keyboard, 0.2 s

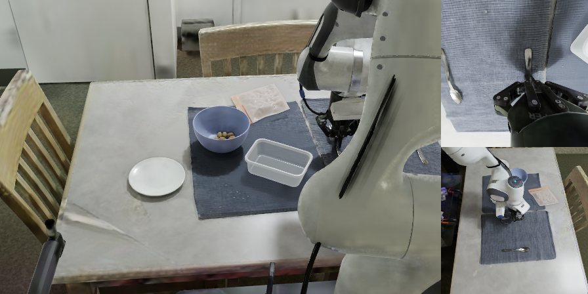R 311 815 1004, 0 100 -1, -100 0 -8, 8. Camera 837, 0 64 77, 100 0 0

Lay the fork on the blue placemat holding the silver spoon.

> a1 r1 x8
